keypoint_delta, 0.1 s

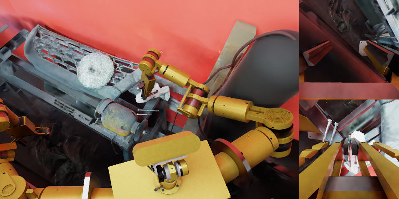R -31 1190 720, -14 99 0, -42 -6 91, 7. L -529 1066 392, -1 100 2, 96 0 27, 91. Camera 1255, 0 86 51, 100 0 0

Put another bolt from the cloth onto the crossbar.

R501497500497500507502501494
